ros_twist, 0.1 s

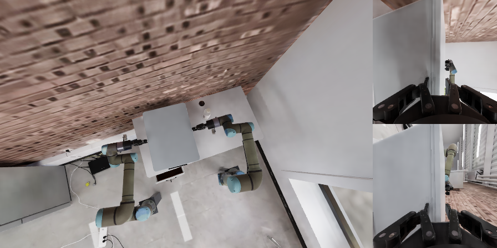R 531 -186 1018, 9 97 -21, 2 21 98, 45. L 564 218 1020, -9 -97 -21, -2 -20 98, 45. Camera 303 -39 2309, 22 -8 -97, -33 -94 0

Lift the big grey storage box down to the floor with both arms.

right_twist: {linear: {x: 0.001, y: 0.019, z: -0.005}, angular: {x: 0.00, y: 0.00, z: 0.00}}
right_gripper: {position: 0.027}
left_twist: {linear: {x: 0.002, y: -0.016, z: -0.004}, angular: {x: 0.01, y: 0.03, z: 0.03}}
left_gripper: {position: 0.027}
